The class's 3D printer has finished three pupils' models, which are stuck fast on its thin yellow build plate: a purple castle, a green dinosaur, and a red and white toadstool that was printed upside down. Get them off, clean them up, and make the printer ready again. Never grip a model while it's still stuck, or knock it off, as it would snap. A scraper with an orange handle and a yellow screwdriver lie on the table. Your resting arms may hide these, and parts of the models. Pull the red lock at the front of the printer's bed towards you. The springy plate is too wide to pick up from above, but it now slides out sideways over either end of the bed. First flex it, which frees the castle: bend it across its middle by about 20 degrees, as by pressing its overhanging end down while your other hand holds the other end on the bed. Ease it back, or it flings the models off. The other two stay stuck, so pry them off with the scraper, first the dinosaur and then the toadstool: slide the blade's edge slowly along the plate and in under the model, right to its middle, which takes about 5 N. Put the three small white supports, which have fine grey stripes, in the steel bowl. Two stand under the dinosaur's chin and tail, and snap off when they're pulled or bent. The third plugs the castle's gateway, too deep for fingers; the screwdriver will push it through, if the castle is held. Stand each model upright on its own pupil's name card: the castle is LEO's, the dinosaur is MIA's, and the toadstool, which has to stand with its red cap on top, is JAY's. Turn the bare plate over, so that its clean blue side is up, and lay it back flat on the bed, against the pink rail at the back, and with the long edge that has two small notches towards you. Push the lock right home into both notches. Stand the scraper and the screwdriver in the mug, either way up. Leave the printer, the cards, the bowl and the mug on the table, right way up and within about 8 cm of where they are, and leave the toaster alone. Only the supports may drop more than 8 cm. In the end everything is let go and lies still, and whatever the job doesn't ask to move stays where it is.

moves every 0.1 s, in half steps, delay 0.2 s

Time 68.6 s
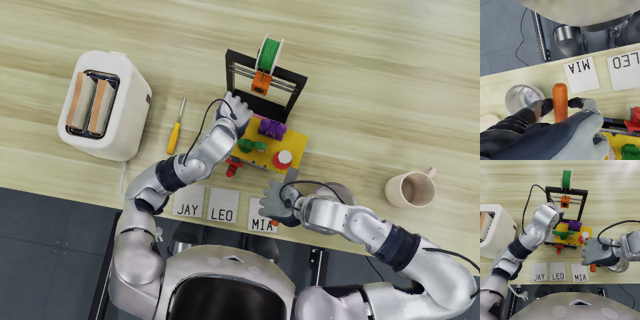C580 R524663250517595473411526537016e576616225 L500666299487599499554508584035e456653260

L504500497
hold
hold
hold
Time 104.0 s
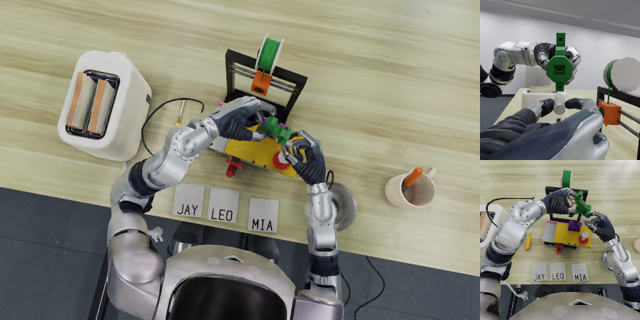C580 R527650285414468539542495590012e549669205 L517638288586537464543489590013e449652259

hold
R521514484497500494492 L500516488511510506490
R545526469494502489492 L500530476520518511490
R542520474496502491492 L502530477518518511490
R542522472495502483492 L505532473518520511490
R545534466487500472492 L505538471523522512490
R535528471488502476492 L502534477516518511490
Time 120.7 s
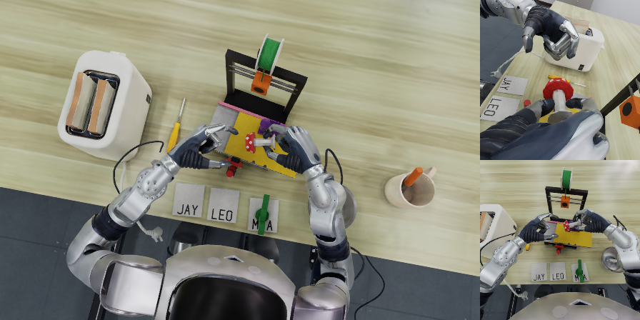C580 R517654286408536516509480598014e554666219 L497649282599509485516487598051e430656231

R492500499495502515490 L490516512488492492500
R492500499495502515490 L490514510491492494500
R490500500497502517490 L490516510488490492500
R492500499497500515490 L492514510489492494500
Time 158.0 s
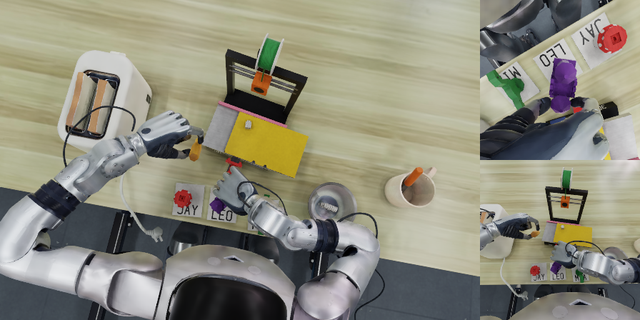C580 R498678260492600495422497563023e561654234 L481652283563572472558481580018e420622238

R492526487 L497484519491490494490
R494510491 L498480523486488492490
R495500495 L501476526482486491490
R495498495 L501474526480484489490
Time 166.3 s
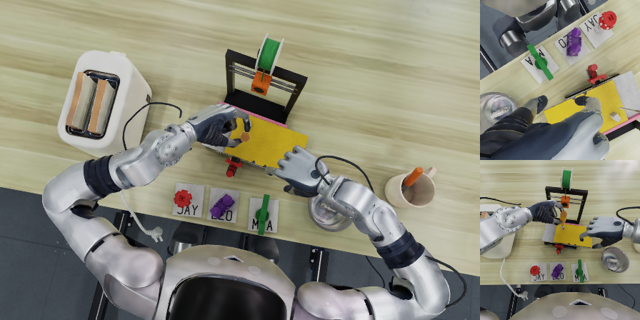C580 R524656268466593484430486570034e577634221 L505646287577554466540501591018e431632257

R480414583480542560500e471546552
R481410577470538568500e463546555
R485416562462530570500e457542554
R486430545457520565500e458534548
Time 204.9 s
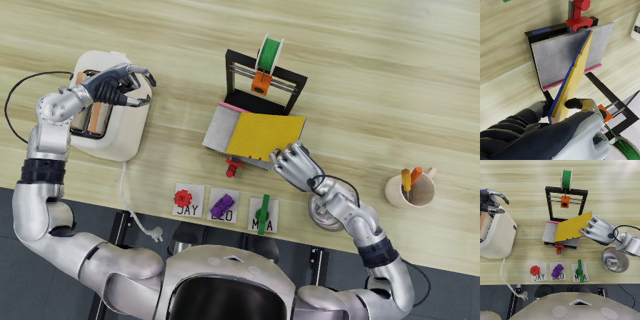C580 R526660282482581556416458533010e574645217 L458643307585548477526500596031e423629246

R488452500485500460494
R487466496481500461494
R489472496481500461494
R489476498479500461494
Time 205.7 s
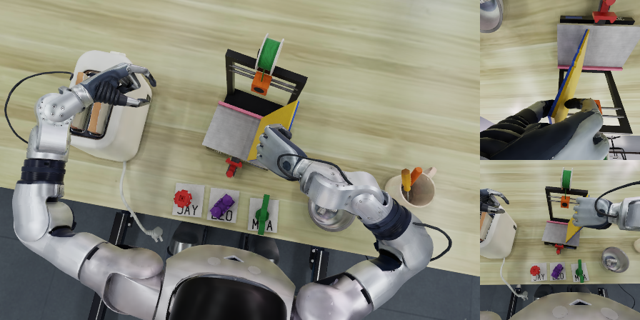C580 R522645283526588541407511534010e570628239 L458643307585548477526500596031e423629246

R483498509483504464494
R486500511489504472494
R488498510492504477494
R490496510494502479494
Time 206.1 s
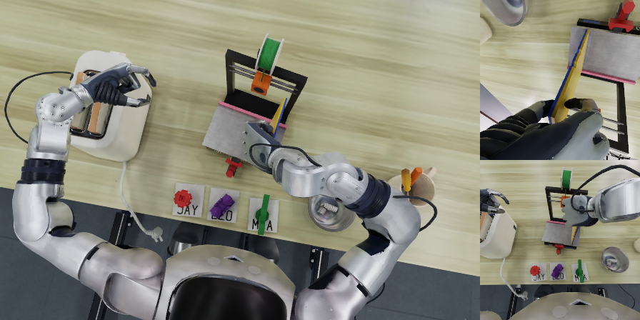C580 R518646284545583533412535532010e563623248 L458643307585548477526500596031e423629246

R488494510494502481494
R488494510494502481494
R490494510495502485494
R495492507499502492494
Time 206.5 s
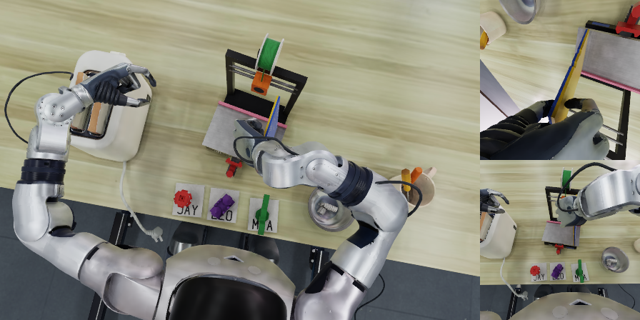C580 R515646285555579528417547530010e557620252 L458643307585548477526500596031e423629246

R499490506
R499488504
R499488506
R499488504
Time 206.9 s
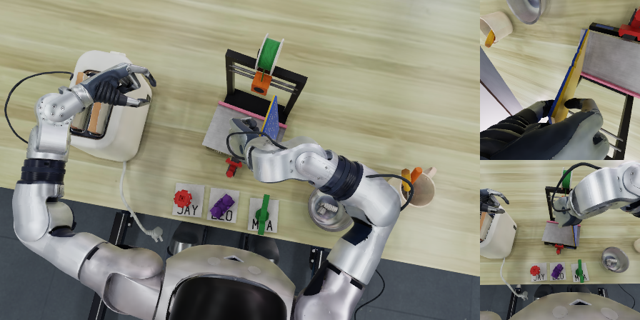C580 R515647285558577526419551529009e555619254 L458643307585548477526500596031e423629246

R499488506
R499488504
R499488504
R497488505
R497488507
R499488506
R497488505
R497488505
R497488505
R497494505
R497500505
R496504503504500497494
R496506503
R497500505
R499496506
R499496506504500499514
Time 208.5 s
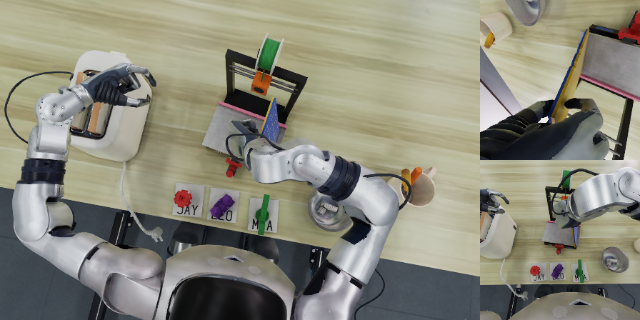C580 R514649284559577526419552529009e555620254 L458643307585548477526500596031e423629246

R499494504504500499506
R499494504
R499492504
R499494504
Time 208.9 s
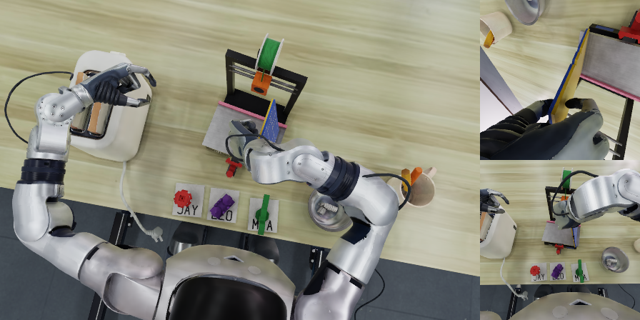C580 R515649285559576526420552529012e555620254 L458643307585548477526500596031e423629246

R499494504502502502512
R499492506502502502512
R499492506504502499506
R499492504
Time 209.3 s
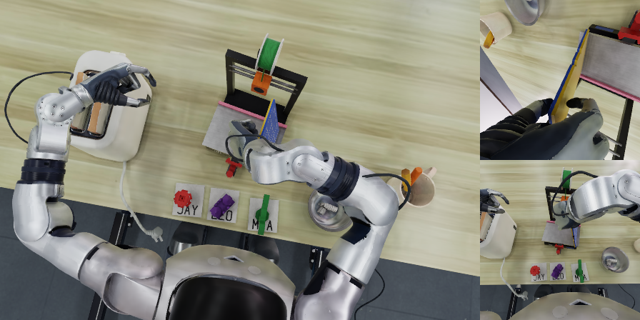C580 R515649285559577526419552529019e555620254 L458643307585548477526500596031e423629246

R499492504
R499492504
R470492516
R444492526
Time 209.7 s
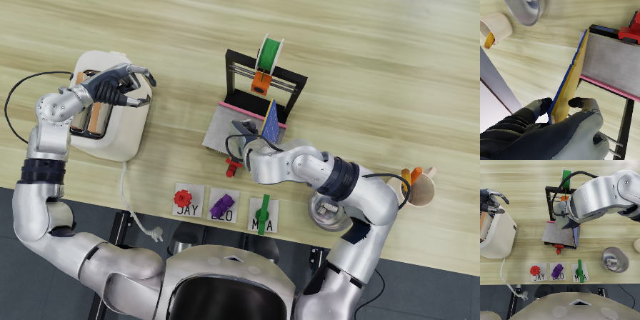C580 R515649285559577526420552530019e553620255 L458643307585548477526500596031e423629246

R431500535
R436506538
R440520537
R444528537
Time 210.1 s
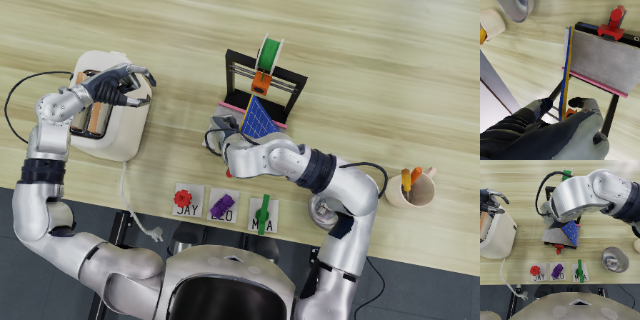C580 R503651288558577527419552528019e544620258 L458643307585548477526500596031e423629246

R451540533
R455546532
R461552529
R467558528
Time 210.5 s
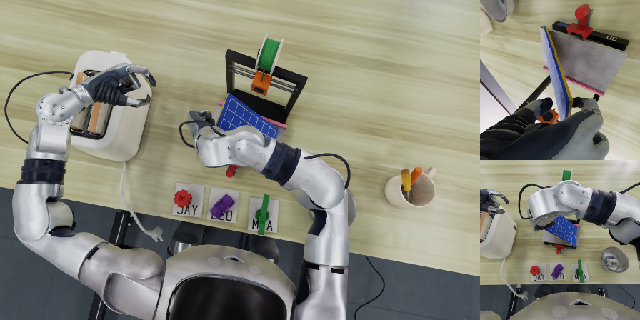C580 R492658292558577527419551528019e533623259 L458643307585548477526500596031e423629246

R476562525
R482562524
R489554520
R493546519
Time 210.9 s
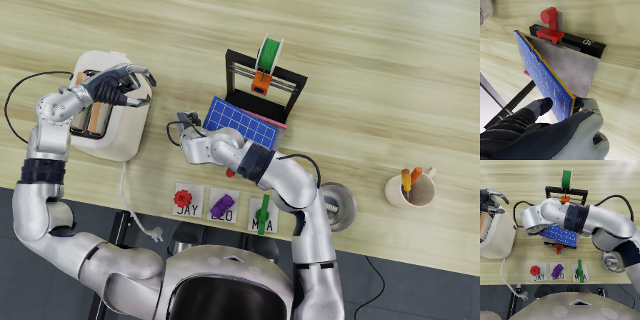C580 R485670295558577526419551529019e525627259 L458643307585548477526500596031e423629246

R499540514
R500534512
R502524512
R502518510
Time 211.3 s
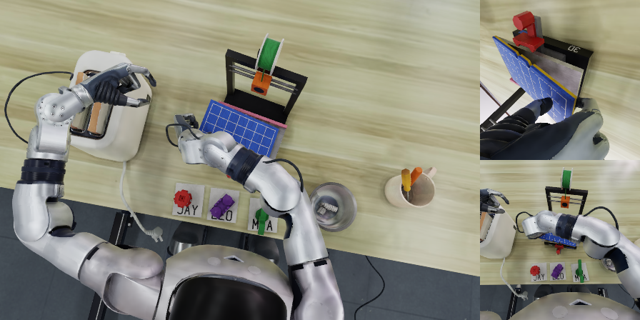C580 R484678296558577526419551530019e520631257 L458643307585548477526500596031e423629246

R503516508
R503516508
R501510508
R501508506502498498514
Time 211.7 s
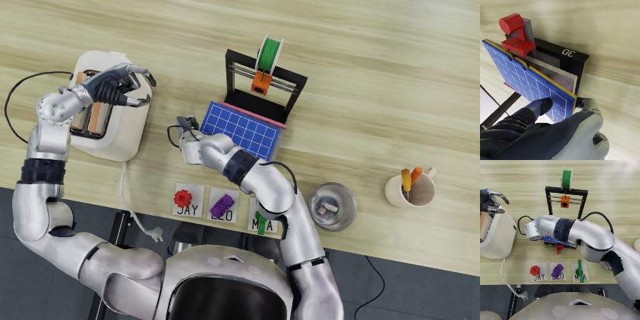C580 R484682297558577526419551530019e518633256 L458643307585548477526500596031e423629246

R501508506502498500514
R501508504502498498517
R499506504504500497513
R499504506504500497517
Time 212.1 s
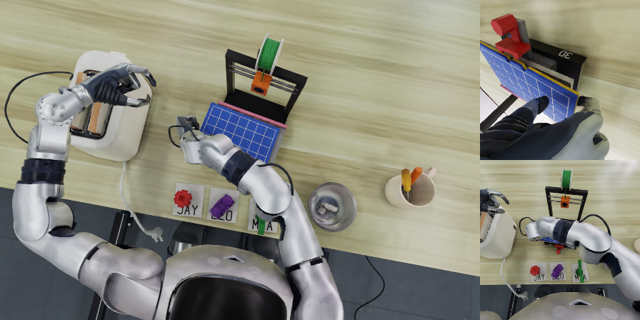C580 R483684297558577526419551530036e517633256 L458643307585548477526500596031e423629246

R501504506504500497513
R501502506504498497507
R501500504
R503498504
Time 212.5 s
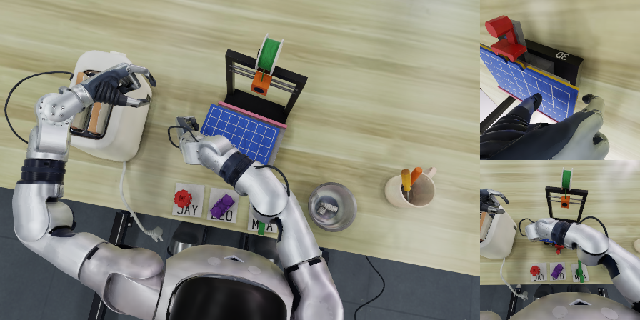C580 R483685297558577526419550530051e516634255 L458643307585548477526500596031e423629246

R503498504
R503498504
R503498504
hold
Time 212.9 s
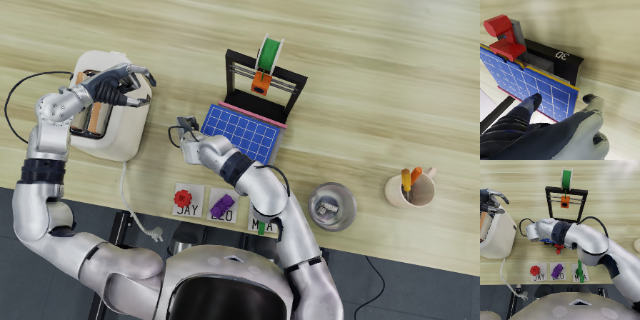C580 R483685297558577526419550530051e516634255 L458643307585548477526500596031e423629246

hold
R501498504
hold
R503498504
R503496504
R500496502
hold
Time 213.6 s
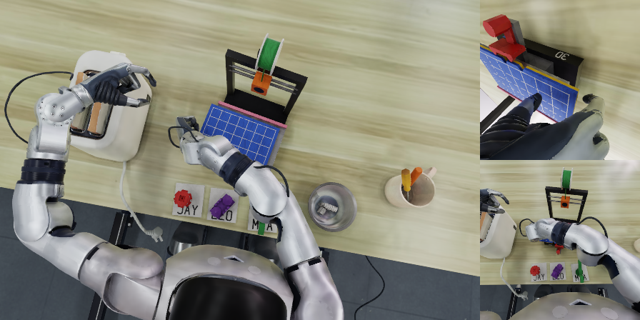C580 R483685298558577526419550530051e516634255 L458643307585548477526500596031e423629246

R500498502
R506484519
R509470537
R520472533
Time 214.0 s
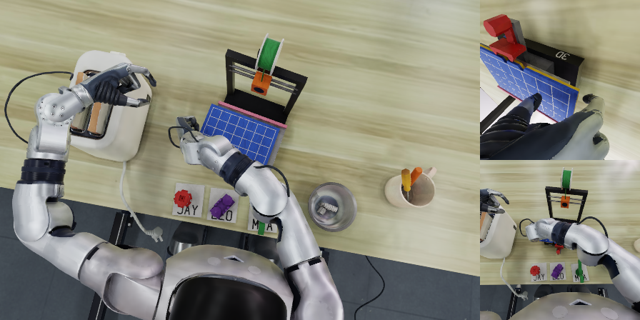C580 R483685298558577527419550530051e515633255 L458643307585548477526500596031e423629246

R534484518499504496500
R536494506
R515496493
R508496488
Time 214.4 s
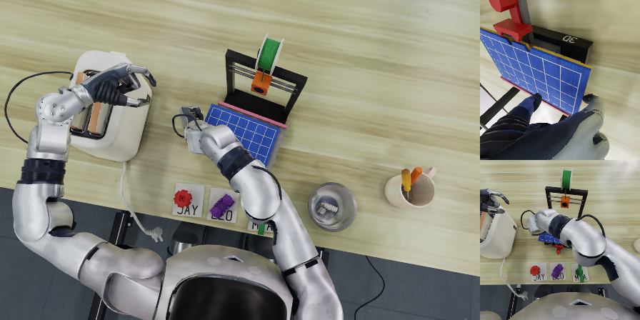C580 R488681303559576526420551531051e515631255 L458643307585548477526500596031e423629246

R510496490
R505496493
R499496496
R488490500
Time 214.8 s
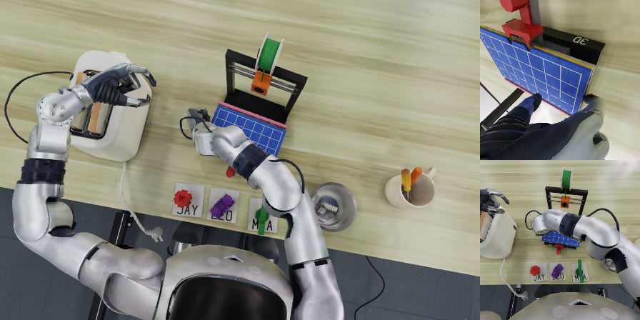C580 R490681301559576527420551530051e521632257 L458643307585548477526500596031e423629246

R478484502
R480466502
R488452500
R493462497
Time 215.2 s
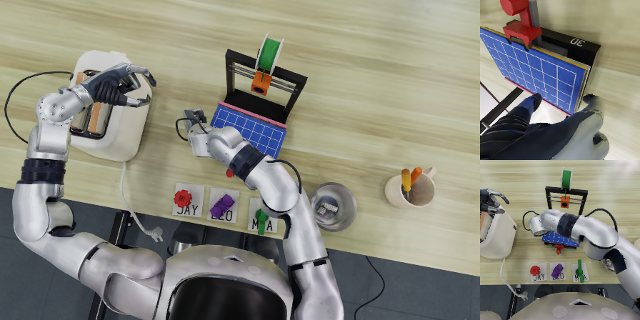C580 R487679301559576527419551530051e520631257 L458643307585548477526500596031e423629246

R493480497
R496492499
R496492501
R496492501
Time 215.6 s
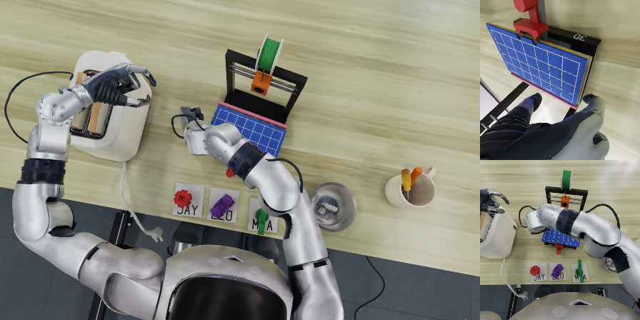C580 R487675300559576526420551530051e520629257 L458643307585548477526500596031e423629246

R496492503
R496494503
R496494503
R498492502
R498492502
R498492502
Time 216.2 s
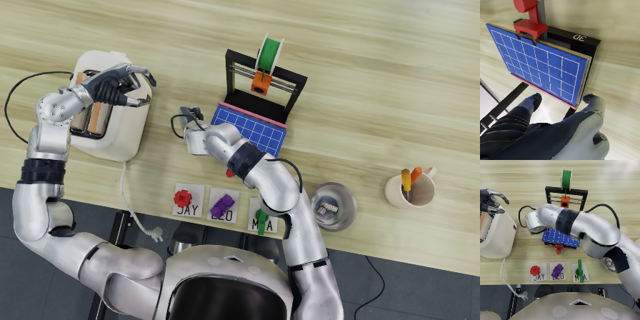C580 R487675300559577526420551530051e522629258 L458643307585548477526500596031e423629246

R498494502
R498494502
R503478491503500506500
R507464482504502509500
R509476458506502523495
R505494438506500535495
R510504429509500541494
R506498430514498542495
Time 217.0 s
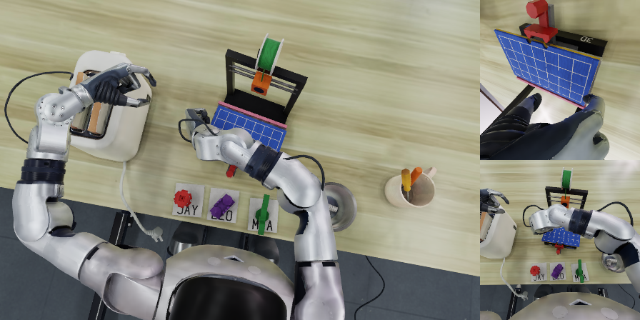C580 R492675295552582524416543534051e533633257 L458643307585548477526500596031e423629246

R505494436515498540493
R505490448515500536495
R501488461514500532500
R496486478510498521500
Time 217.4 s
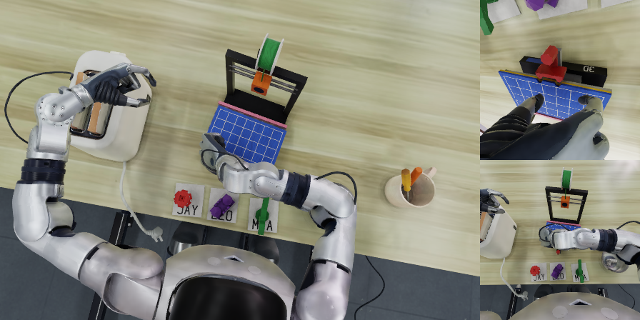C580 R496678282534590527410523537041e548644252 L458643307585548477526500596031e423629246

R497488484509498517495
R499492484507500515495
R503494483507500515500
R499490486507498515500
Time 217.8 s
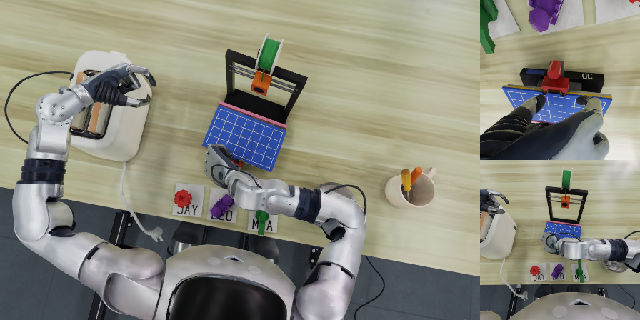C580 R497679278525592529409513538036e554648247 L458643307585548477526500596031e423629246

R500492488506498513500
R498492488506500511500
R500494488506500511500
R500494490506500511500
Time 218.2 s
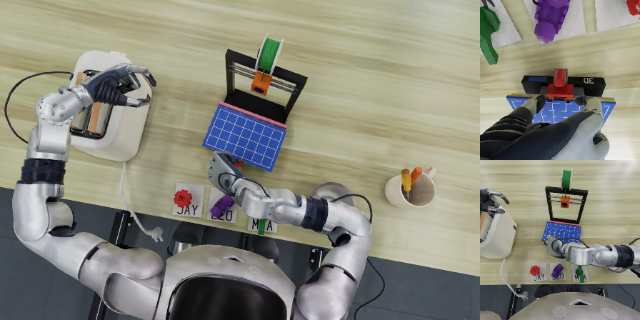C580 R498679275520593531408507539036e557650243 L458643307585548477526500596031e423629246

R499494494505498507500
R493492497505498505500
R494492499
R496494499
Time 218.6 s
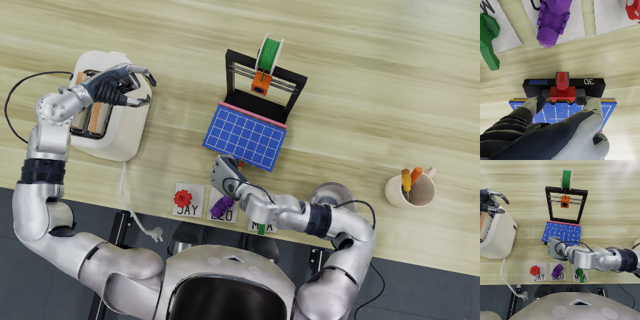C580 R499679274516593532408503539036e558651240 L458643307585548477526500596031e423629246

R496494499
R496494499
R496496499
R496496499
R496496499
R496494501
R496494499
R496496499
R496496501
R496496501
R496496501
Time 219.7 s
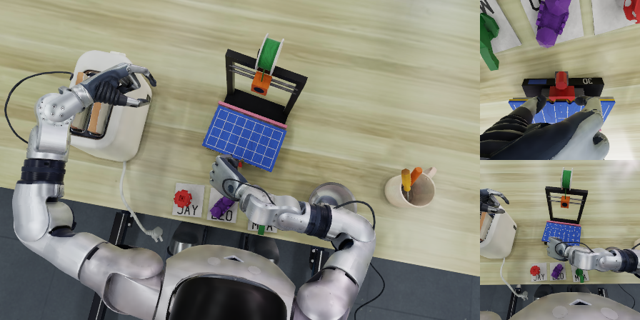C580 R498679273516593533408502539036e558652240 L458643307585548477526500596031e423629246

R498496500
R498496500
R498496500
R496518501
R496538501
R500536502
R500532502
R498530500
R498524500
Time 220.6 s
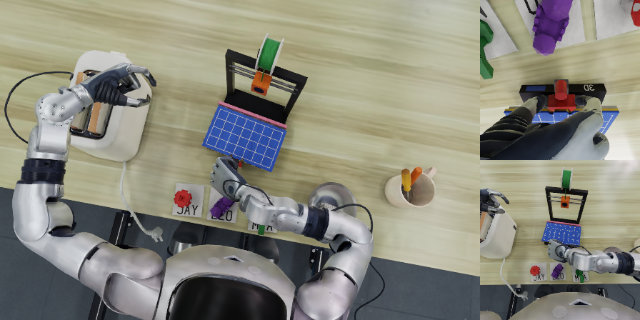C580 R498684273515593533408501539036e558653238 L458643307585548477526500596031e423629246

R498520502
R498520500
R498516500
R498506500
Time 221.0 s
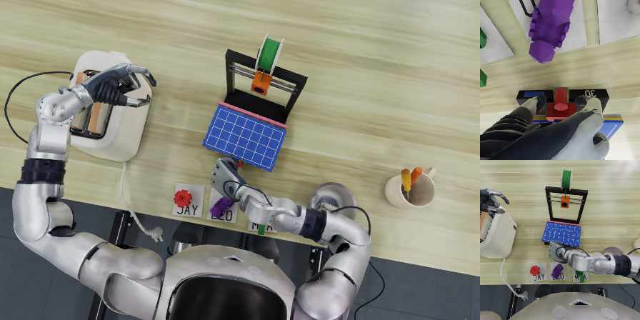C580 R499689274515593533408501539036e558655237 L458643307585548477526500596031e423629246

R498500500500500500466
R498500498500498500466
R498500498500500500488
R498500498500500500488
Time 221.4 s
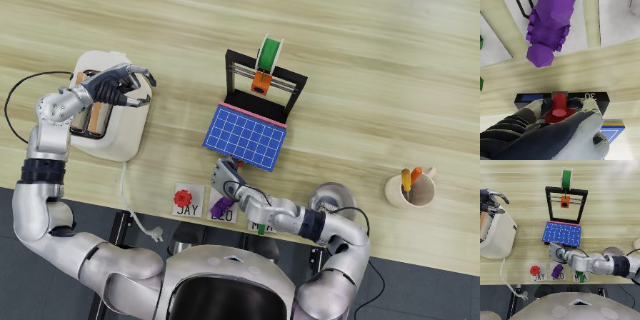C580 R498690274515593533408501539016e557655237 L458643307585548477526500596031e423629246

R498500498500500500488
R501500504
R504500509
R505500515
R505500517
R505500517
R505500517
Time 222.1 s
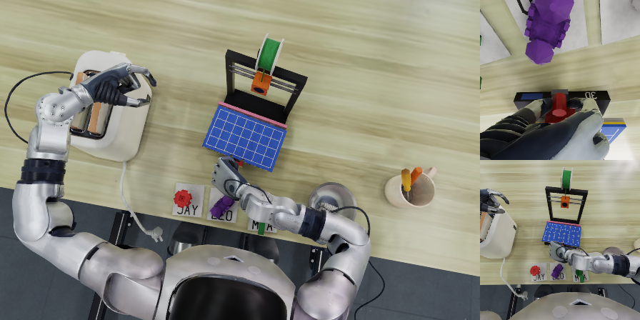C580 R499690275515593533408501539016e557655237 L458643307585548477526500596031e423629246

R504500513
R501500508
R501500504
R501500506
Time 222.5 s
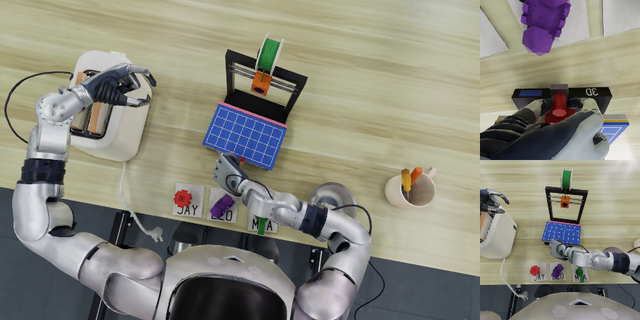C580 R500690277515593533408501539016e558654238 L458643307585548477526500596031e423629246

R501500504
R501500504
R501498504
R501500504
R501500504
R501498506
R501498506
R501500504
R501500504
R500498502500500500521
R500500498500500500521
R500500500500500500514
R500498500
R499464496
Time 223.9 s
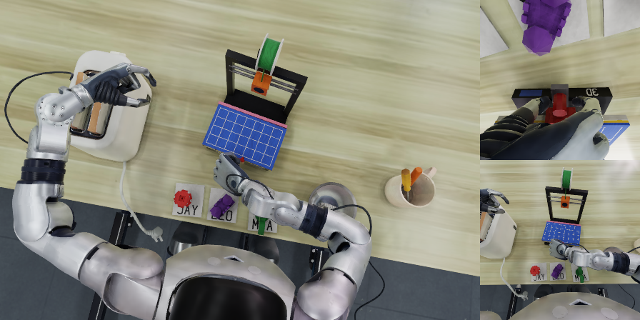C580 R500690277515593533408501539029e558654238 L458643307585548477526500596031e423629246

R497432492
R518416497500506502500
R539420501498514502500
R561438509498520502500
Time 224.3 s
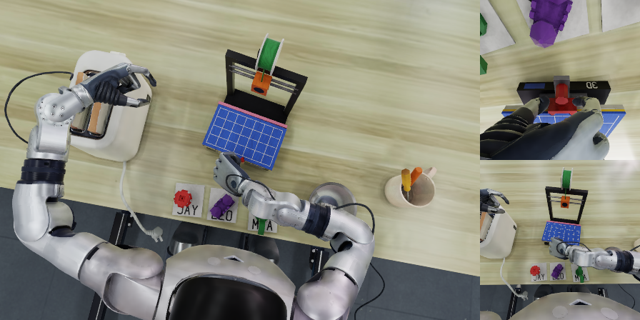C580 R501682276516593533408502540029e560651238 L458643307585548477526500596031e423629246

R563450513501522504500
R570460516503524504500
R547472512501516504500
R547472512501516504500
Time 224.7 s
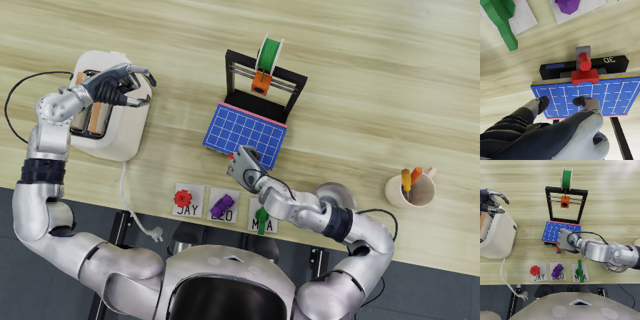C580 R512674278521593531414503551029e566646236 L458643307585548477526500596031e423629246

R555470514501520504500
R568466516500522502500
R547472514501516504500
R539476511501514504500
